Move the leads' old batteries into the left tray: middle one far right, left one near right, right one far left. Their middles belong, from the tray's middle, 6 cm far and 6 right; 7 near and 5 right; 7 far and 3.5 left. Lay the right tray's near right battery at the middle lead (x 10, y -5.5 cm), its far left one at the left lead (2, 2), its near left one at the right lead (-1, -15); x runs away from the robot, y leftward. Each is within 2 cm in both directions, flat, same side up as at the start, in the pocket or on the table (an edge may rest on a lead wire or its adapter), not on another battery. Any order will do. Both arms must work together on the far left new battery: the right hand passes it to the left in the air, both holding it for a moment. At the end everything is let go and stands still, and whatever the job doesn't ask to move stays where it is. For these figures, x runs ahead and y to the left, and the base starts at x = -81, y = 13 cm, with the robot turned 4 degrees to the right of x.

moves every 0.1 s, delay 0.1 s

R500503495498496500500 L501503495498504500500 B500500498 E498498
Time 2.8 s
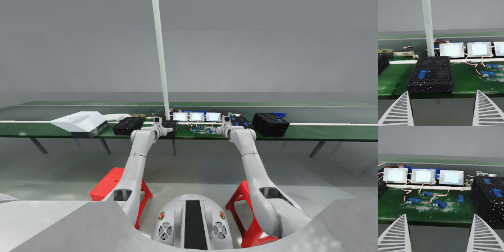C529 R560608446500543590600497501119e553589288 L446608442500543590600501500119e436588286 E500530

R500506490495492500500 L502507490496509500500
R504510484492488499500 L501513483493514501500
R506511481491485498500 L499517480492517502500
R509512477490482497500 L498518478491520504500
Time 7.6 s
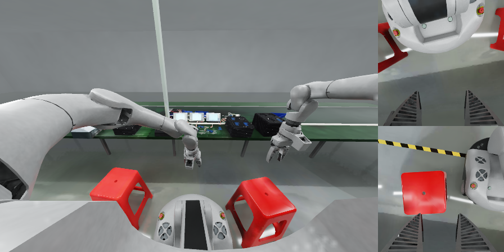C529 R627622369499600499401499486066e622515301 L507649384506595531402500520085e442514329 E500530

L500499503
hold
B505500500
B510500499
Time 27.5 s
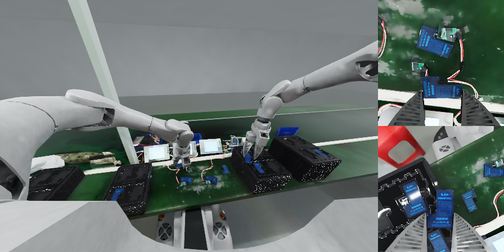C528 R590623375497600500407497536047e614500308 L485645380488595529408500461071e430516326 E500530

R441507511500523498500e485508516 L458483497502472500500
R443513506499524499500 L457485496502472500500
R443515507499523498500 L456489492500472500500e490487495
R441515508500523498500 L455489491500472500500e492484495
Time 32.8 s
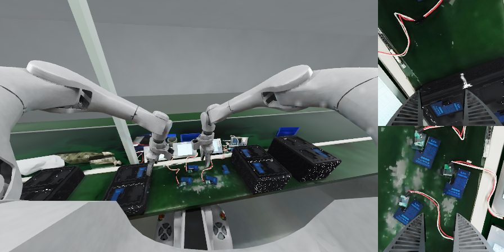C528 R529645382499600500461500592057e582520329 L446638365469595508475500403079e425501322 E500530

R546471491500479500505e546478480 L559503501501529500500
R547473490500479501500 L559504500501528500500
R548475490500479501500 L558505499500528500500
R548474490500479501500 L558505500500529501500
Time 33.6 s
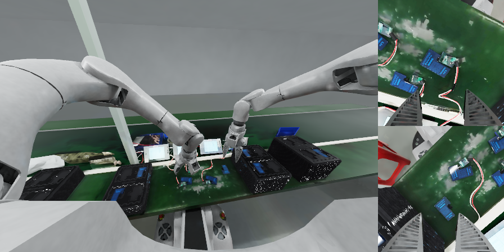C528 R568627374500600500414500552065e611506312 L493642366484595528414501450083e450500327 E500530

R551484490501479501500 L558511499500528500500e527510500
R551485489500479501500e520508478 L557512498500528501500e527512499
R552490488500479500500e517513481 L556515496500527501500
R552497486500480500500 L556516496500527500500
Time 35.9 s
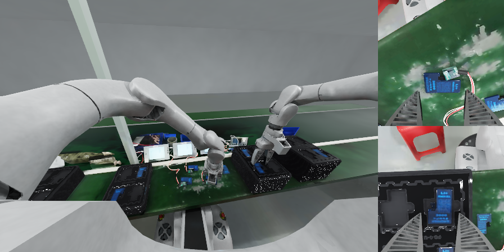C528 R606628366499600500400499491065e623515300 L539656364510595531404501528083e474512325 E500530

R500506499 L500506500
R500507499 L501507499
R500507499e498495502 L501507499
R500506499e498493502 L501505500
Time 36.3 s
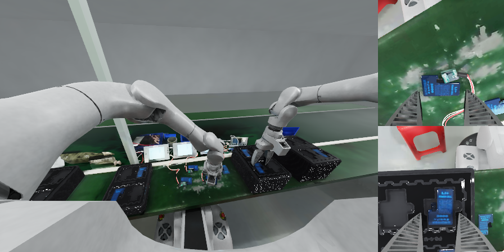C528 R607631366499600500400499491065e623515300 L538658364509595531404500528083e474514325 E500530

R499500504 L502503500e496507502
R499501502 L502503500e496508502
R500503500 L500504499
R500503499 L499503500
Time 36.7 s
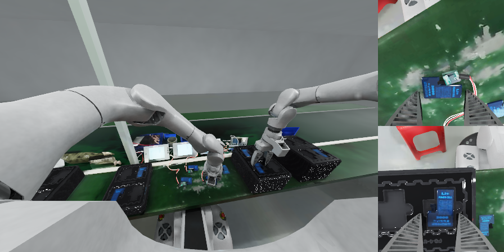C528 R607632367499600500400499491065e623514301 L539660364510594531404500528083e473516325 E500530

R500502498
R500502498e499496501
R500502499e499496501
R498499502
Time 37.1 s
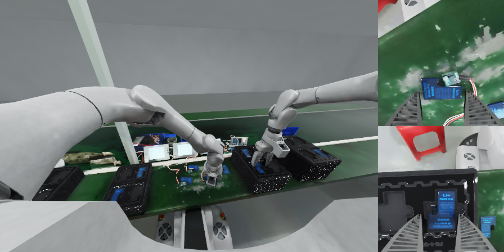C528 R607633366499600500400499491065e623513301 L538660364510595531404500528083e473517325 E500530

hold
hold
hold
R500500499500501499495 L501500500500500500495
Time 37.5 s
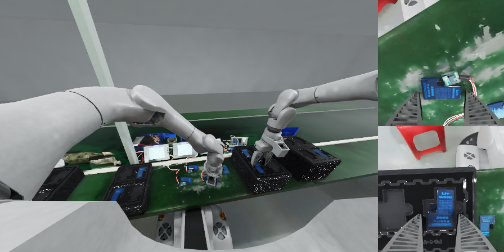C528 R607632367499600500400499491065e622513301 L538660364510595531404500528083e473517325 E500530

R500500500500501500495 L501500500500500500495
R500499501500500500490 L501500499500500500490
R501500500500500499490 L501500499500500500490
R501500499500500499490 L500500499500500500490
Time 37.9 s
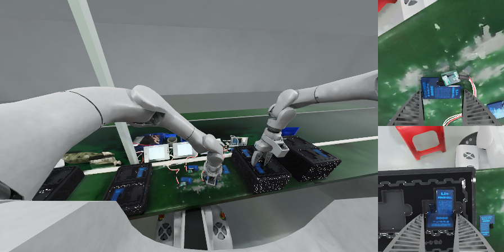C528 R607632367499600500400499492054e622513301 L538660365509594531404500528073e473517325 E500530

R500500499500500500490 L500500499500500500490
R500500500500500500490 L500500499500500500495
R500500500500500500495 L500500500500500500495
R500500500500500500495 L500500500500500500495
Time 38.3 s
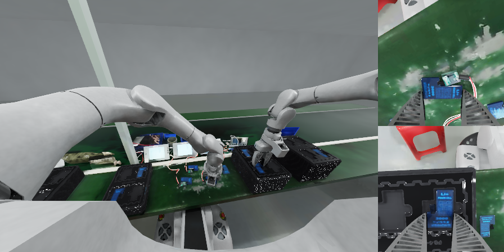C528 R607632366499600500400499492047e622513301 L538660365510594531404500528071e473517325 E500530

R500500500500500500495 L500500500500500500505
R500500500500500500505
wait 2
R500494500 L500494500
R500488500 L500488500
R494483499500503500500 L491481501500497500500
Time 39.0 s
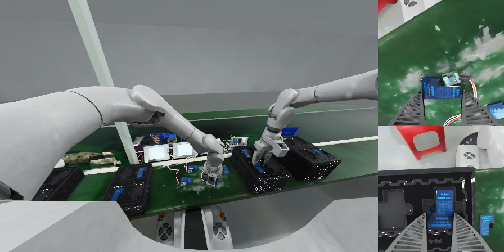C528 R607631367499600501400499492047e622512301 L539659364510595531404500529071e472516326 E500530

R488481498500505500500 L481478502500495500500
R478483500500510500500 L465476506501487500500
R472486502500516500500 L453476509502480499500
R468490504501519499500 L442477508502474499500
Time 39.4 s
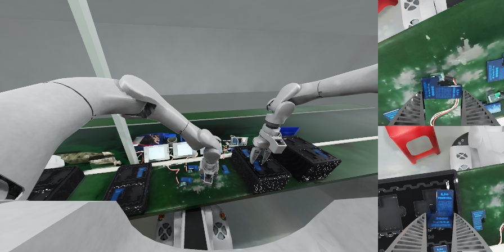C528 R600625365498600499400498504047e622508300 L529652362505595530402500518071e465510327 E500530

R465492504501521499500 L435479508501470499500
R462495503501522499500 L432481508501469500500e454492502
R463498502501522499500 L431482507502469500500e455494499
R463501501501523499500 L431485505502469499500
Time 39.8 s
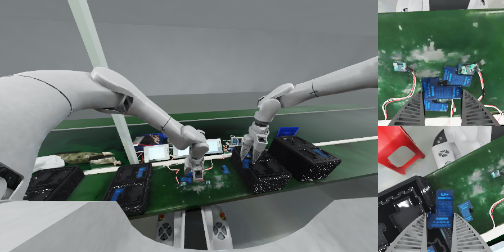C528 R584623365498600500406498534047e621503301 L504646363493595531402499480071e449505328 E500530

R463503501500523499500 L430486505501469500500
R462506501500522499500 L429486505501468500500
R463510499500522499500 L429486505502468500500
R465514497499523499500 L428488504502469500500
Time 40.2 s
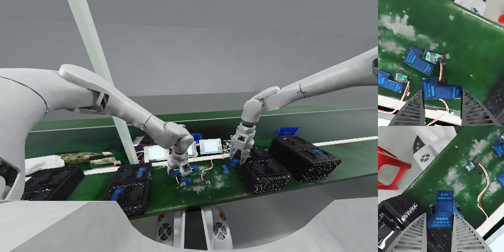C528 R569624366498600501422498563047e617501305 L477641362482595525418500442071e433503325 E500530

R466517497499523499500 L428489504501469500500e465491486
R467522497500522499500 L428489503501468500500e467491485
R468524497500522499500 L430487508503469501500
R472528496499522499500 L428490506502469501500
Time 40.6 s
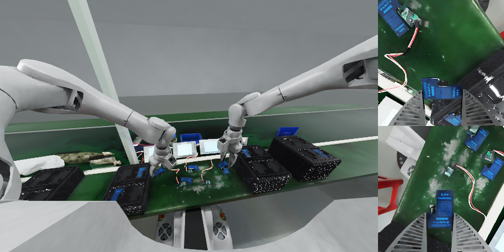C528 R554630366499600502447498585047e610504313 L450638362473595515448499415071e419501320 E500530

R475532496499522499500e480532520 L427492503501468500500
R480536497499523499500e482538517 L426494503501468500500
R485539495499524499500 L425495502502468501500
R490539495499520499500 L433498501501472501500
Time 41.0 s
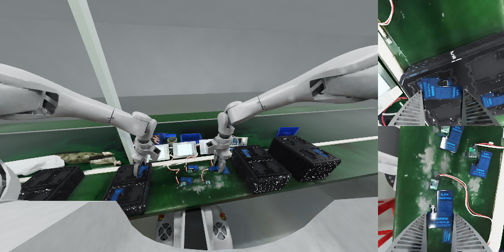C528 R544642366499600502477498597047e602515320 L422636362469595504487499401071e408502313 E500530

R493539495499517499500 L442501499501477501500e488501490
R496533496499512499500 L457504499500484501500e493501494
R499527495499507499500 L469503503501491501500
R499517497499504500500 L483505502501496500500
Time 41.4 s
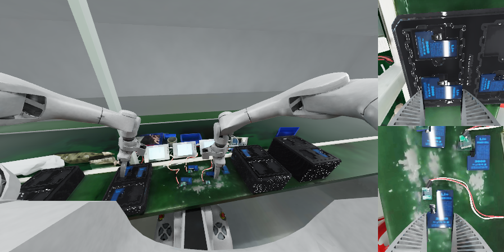C528 R541655365500600502498498600047e597527323 L401637362467594495514500401071e403503309 E500530

R499511498 L490508500
R498505500 L496505501
R497501500 L498502501
R497500500
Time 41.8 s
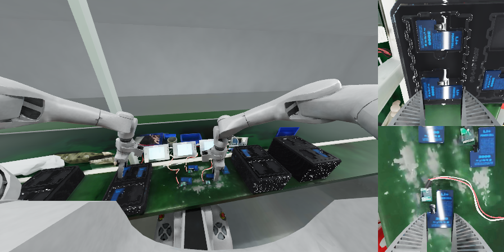C528 R541658365501600501501499600047e596530323 L398639361468594495517500401071e402505308 E500530

hold
hold
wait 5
R500502500 L500502500
R500505500 L500505501
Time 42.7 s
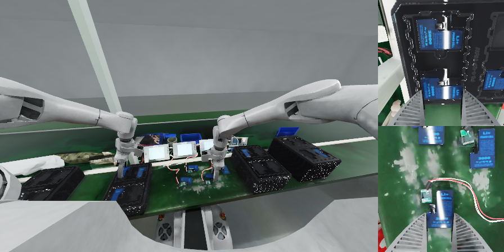C528 R541659365500600501501499600047e596530323 L398639362468594495517500401071e402505308 E500530

R500505500501500501500 L500506500
R499505500 L500506500
R499506499 L501507500
R498506499 L501506500
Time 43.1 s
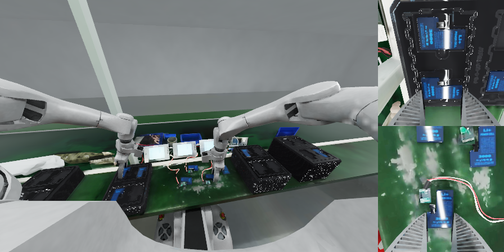C528 R541660365500600502501498600047e596531323 L397641362467594495517501401071e402506309 E500530

R499504501 L502505498
R499503501 L502503498
R499502501 L502503498
L501502499
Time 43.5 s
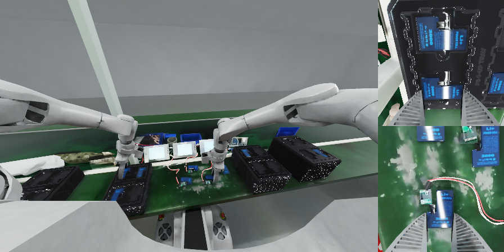C528 R541662364500600501501499600047e596532323 L397643362467594495516501401071e402507309 E500530

hold
hold
L502500499
L502500499
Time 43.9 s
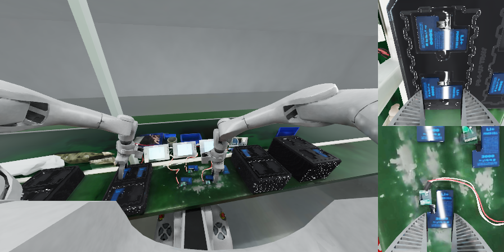C528 R541662364499600502501498600047e596532323 L397643362467594495517501401071e402508309 E500530

hold
hold
R500500500500500500514 L501500500500500499514
R500500500500500500511 L501500500500500499508
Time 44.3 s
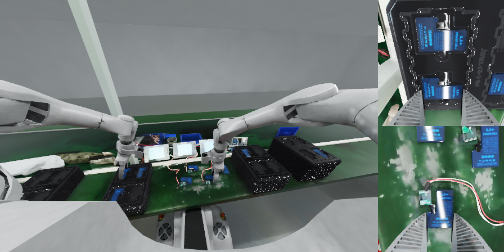C528 R541662365499600502501498600049e596532323 L397643362468595495516501401073e402508310 E500530

R500500500500500500507 L500499500
hold
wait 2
R500494500 L500494500
R500488500 L500488500
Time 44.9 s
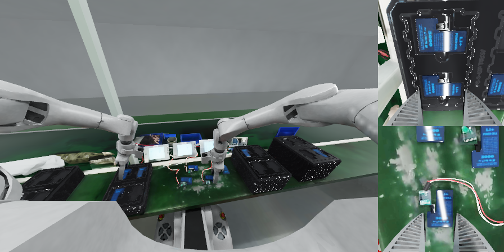C528 R541662365499600502501498600057e596532323 L397643362468595495517500401079e402507309 E500530

R501482500500495499500 L507485500500505500500
R503478499500491497500 L515484501500510501500
R504470502500485495500 L530486502500516500500
R505463503500481495500 L540488503501520500500
